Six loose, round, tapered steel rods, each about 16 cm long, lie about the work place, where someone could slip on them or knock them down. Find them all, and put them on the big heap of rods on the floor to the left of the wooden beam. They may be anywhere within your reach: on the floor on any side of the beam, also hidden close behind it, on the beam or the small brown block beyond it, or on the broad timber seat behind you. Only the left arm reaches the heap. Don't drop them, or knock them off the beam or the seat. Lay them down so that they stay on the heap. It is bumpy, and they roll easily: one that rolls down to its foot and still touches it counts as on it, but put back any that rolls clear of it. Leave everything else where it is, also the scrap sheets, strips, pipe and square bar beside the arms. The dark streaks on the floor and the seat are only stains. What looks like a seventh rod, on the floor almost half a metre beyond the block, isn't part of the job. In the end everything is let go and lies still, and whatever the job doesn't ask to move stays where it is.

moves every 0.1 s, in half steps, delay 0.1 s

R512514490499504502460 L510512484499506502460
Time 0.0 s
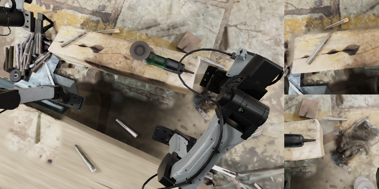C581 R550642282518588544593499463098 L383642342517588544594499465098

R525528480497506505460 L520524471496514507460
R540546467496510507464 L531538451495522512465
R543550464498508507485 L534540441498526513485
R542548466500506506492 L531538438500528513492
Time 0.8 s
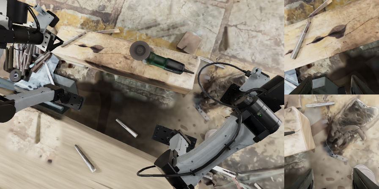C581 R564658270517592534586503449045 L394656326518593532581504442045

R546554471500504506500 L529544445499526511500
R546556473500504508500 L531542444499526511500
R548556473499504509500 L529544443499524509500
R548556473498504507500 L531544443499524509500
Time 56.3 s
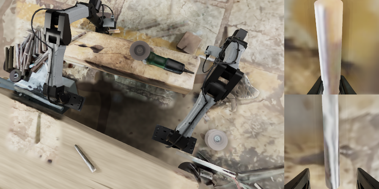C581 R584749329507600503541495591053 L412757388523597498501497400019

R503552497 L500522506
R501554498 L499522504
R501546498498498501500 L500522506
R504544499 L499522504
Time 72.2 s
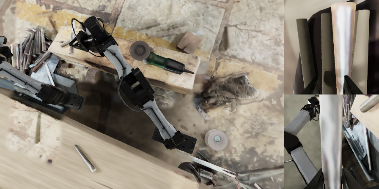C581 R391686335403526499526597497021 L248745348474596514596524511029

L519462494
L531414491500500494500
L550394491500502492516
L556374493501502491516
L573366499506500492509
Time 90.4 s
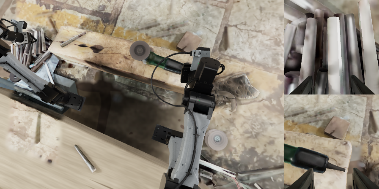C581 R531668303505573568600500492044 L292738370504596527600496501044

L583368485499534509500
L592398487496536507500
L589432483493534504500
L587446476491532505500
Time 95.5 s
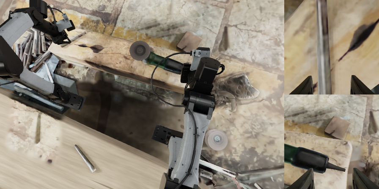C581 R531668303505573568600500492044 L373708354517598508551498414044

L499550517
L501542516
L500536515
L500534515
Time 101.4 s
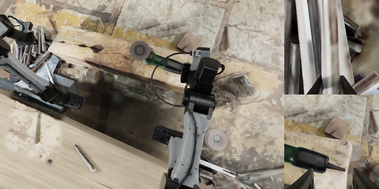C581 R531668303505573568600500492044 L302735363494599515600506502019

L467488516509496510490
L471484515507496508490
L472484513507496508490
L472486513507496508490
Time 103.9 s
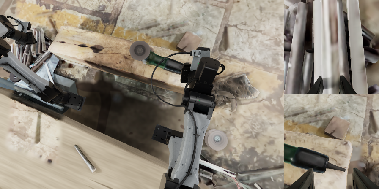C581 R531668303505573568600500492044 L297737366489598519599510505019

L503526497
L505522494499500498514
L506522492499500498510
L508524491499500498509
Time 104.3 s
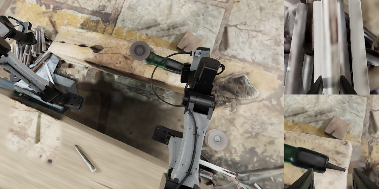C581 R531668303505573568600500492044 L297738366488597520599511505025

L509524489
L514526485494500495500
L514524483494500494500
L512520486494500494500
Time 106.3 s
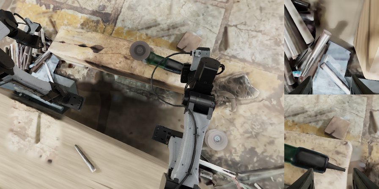C581 R531668303505573568600500492044 L327712348489599510596514474044

L565446447490524507500
L567448444490522507500
L565452445490522507500
L567456440490522507500
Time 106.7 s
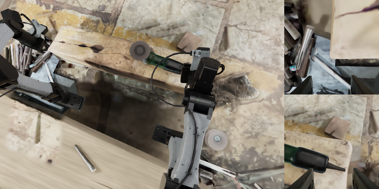C581 R531668303505573568600500492044 L338705342488599508591514461044

L567458438487522506500
L565460438487522506500
L564462436487520506500
L565464432489520505500
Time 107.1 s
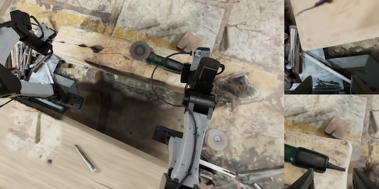C581 R531668303505573568600500492044 L350701335487599505584514447044

L563466431489518505500
L563466431489518505500
L560470429487516506500
L558472428487516504500
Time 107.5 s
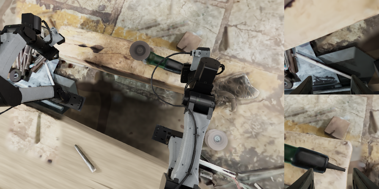C581 R531668303505573568600500492044 L362697327486599502575512435044

L556474424487516504500
L556474422489516504500
L554476423489516504500
L551478420488514502500
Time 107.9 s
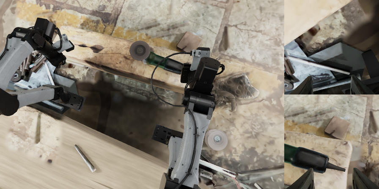C581 R531668303505573568600500492044 L373694318485599499564509424044

L550478418488514502500
L548480416487514500500
L547480413487516500500
L544482411487516498500
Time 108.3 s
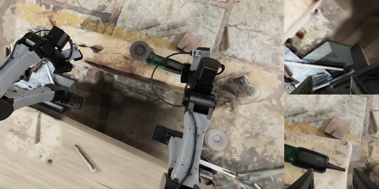C581 R531668303505573568600500492044 L384692308484599497552506415044

L540482412487516498500
L535484410487516498500
L533484408486516496500
L529484410486516496500
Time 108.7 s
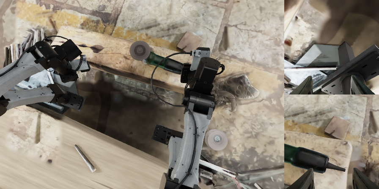C581 R531668303505573568600500492044 L393691296485599494538501407044

L524484407486516496500
L521484406488516493500
L520484408488516493500
L514486410489516491500
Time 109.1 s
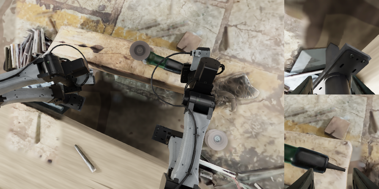C581 R531668303505573568600500492044 L399690282486599491521494402044

L512488409489518491500
L512488410490518488500
L512490410490518486500
L512490410490518486500
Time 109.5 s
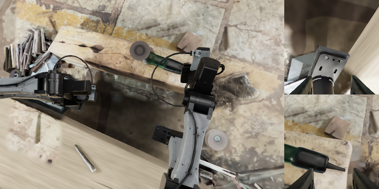C581 R531668303505573568600500492044 L402690268488599489504489401044

L513492412489518485500
L511492411491518484500
L509492412490518482500
L507492412490518482500
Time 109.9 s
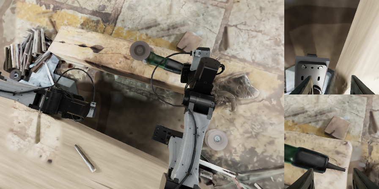C581 R531668303505573568600500492044 L403690253492599487486486402044

L507494412490518482500
L506494410492518481500
L507494412492518481500
L509492412493518477500
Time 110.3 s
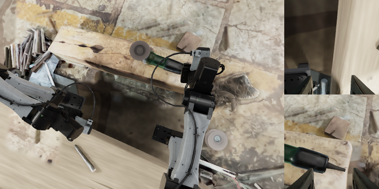C581 R531668303505573568600500492044 L401691239495599485469484406044

L512488410492518473500
L512486409492520473500
L515482405491520471500
L514482404491520469500
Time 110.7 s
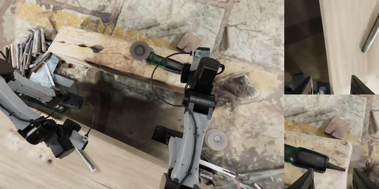C581 R531668303505573568600500492044 L398694226499599485453486413044

L513482404491520469500
L510484403491520469500
L510484401491520469500
L508484401491520469500
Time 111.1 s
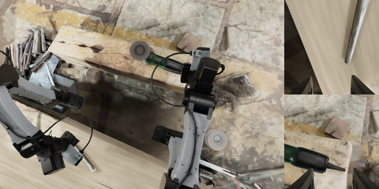C581 R531668303505573568600500492044 L396695213506599484439491421044

L510486409489518472500
L513488421490514474500
L515490433489510478500
L514486442490508480500
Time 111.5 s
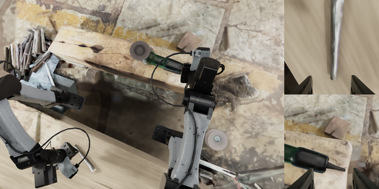C581 R531668303505573568600500492044 L394698201512598483430497429044

L513484448490508482500
L514478456491506484500
L515482466492504486500
L517484472492502488500
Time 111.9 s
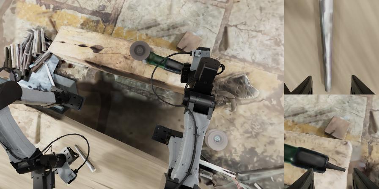C581 R531668303505573568600500492044 L394700196515597482427499432044

L516490476491502490500
L514494477493502490500
L513496479493502490500
L510498486495502491500
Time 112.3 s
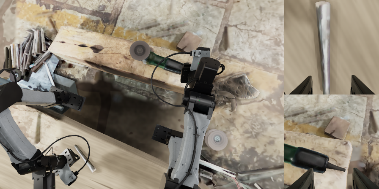C581 R531668303505573568600500492044 L395701194517597480426499432044

L510496491496502493500
L508494493498502492500
L508492493498500492500
L507492496498500492500
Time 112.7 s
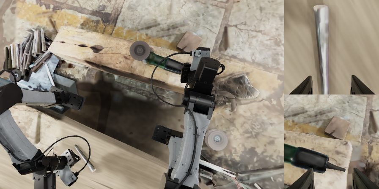C581 R531668303505573568600500492044 L395702193517596479426499433044

L507490496498500492500
L507490496498500492500
L507490496
L505490496
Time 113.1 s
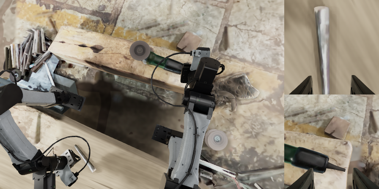C581 R531668303505573568600500492044 L395702193519596480426500433044

L503492497
L501492498
L501492498
L501492498
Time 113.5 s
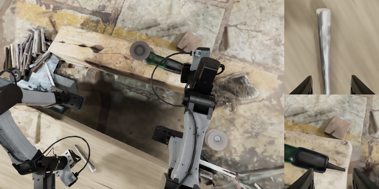C581 R531668303505573568600500492044 L396702193521596480426502433044

L501492498
L501492498
L499494498
L499494498
L499496498
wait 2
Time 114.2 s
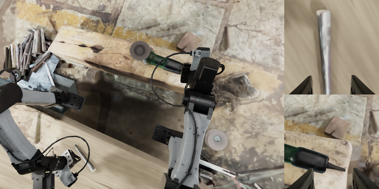C581 R531668303505573568600500492044 L396701193521595479426501433044

hold
L511528496
L524552495498498501500
L524560497
L520574502
L512572498502498501500
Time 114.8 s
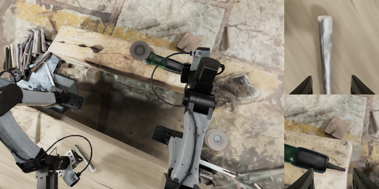C581 R531668303505573568600500492044 L399705192522595477426501433044

L510568497
L508562500
L508554500
L509546501
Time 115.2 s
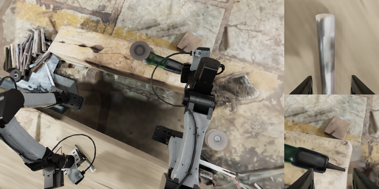C581 R531668303505573568600500492044 L400712191523594476426501432044

L506544505
L505544509506498505500
L503544510506498505500
L502544512507500504500
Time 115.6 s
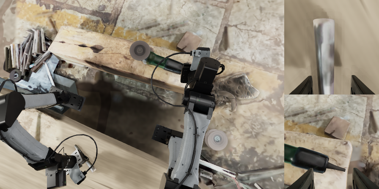C581 R531668303505573568600500492044 L401715189523594475426500432044

L500542513507500504494
L500538515507500504494
L498534515507500504460
L499532517507498504461
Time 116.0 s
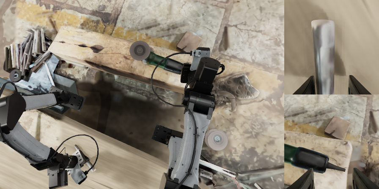C581 R531668303505573568600500492044 L401716189524594475426500432029

L496530516506500506482
L496530516508500506482
L496530516508500506482
L496530516506500506490
L496530516507498504490
L496530516507498504490
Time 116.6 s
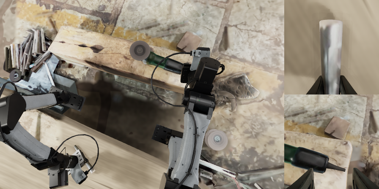C581 R531668303505573568600500492044 L401717189523594474426500432020

L495530516507498504490
L495530516507498504490
L495530516507498504490
L496530516507498504490
L495530516507498504490
L497528511507498504514
L498526507507498504511
L498526507507498504509
L497514505505498503500
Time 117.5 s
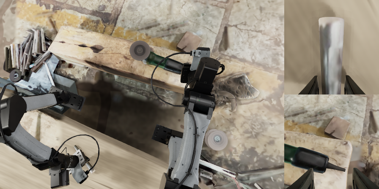C581 R531668303505573568600500492044 L401718189523594475426500432031

L497514505506498505500
L497514505506498505500
L497514505506500505470
L498514507506498505470
L496514507506500505481
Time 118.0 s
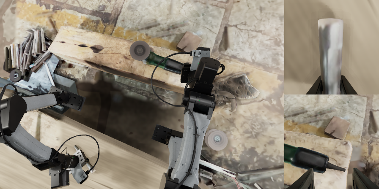C581 R531668303505573568600500492044 L402718189524594476426501432020

L496514507506500505481
L496514507506500505481
L496514507506500505490
L495514510506500505490
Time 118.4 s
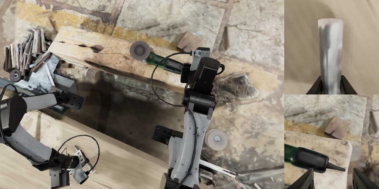C581 R531668303505573568600500492044 L402718188524594476426501432020

L495514510506500505490
L495514510506500505490
L495514510506500505490
L495514510506500505490
L495514510506500505490
L495514510506500505490
L499474511503500503490
L504434511501498502490
L516410539500496506490
L526388563498494507490
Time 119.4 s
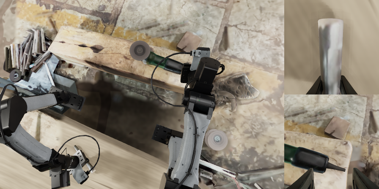C581 R531668303505573568600500492044 L402717190521595478427501432020

L535392573494492506490
L535408573491494505490
L526434572494498506490
L519454576497498509490
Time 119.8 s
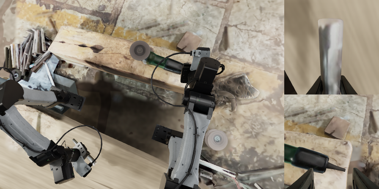C581 R531668303505573568600500492044 L408706202518596480432497427020

L516460581497498509490
L516460579497498509490
L516460579494498508490
L515462577494500508490
